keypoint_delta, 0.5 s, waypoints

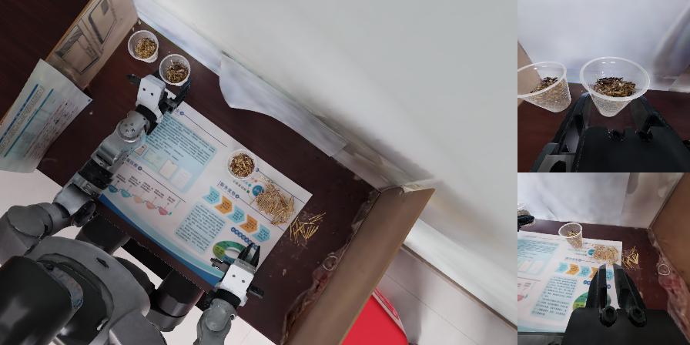R -22 1081 -71, 41 50 76, 88 -1 -47, 10. L -190 1148 300, 52 32 79, 84 -2 -54, 51. Camera 1187, -1 100 8, 100 1 0

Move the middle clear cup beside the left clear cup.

R500500500496501502504500497 L494517507491500507509498496
